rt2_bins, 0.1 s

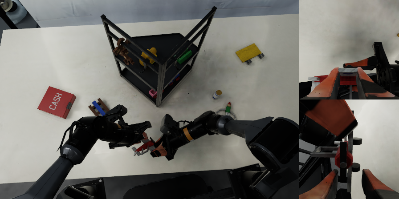R 139 40 83, -29 83 -48, 66 -19 -73, 37. L 182 85 127, -2 -51 -86, 30 -82 48, 23. Camera 73 59 874, 31 -2 -95, -8 -100 -1

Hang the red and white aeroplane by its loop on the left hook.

0 128 128 128 128 128 128 174 128 128 128 128 128 128 212
